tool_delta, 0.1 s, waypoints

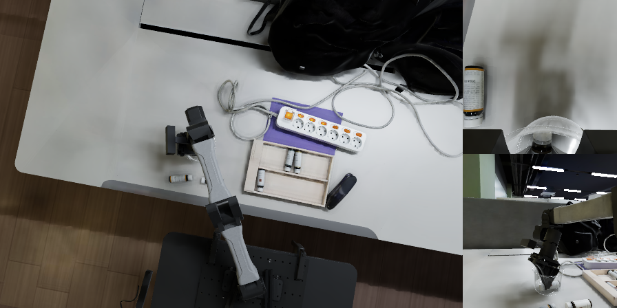R -134 1483 117, -41 90 -17, -5 17 98, 20. Camera 1508, -1 100 7, 100 1 0

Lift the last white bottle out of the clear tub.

R523500449489502494490
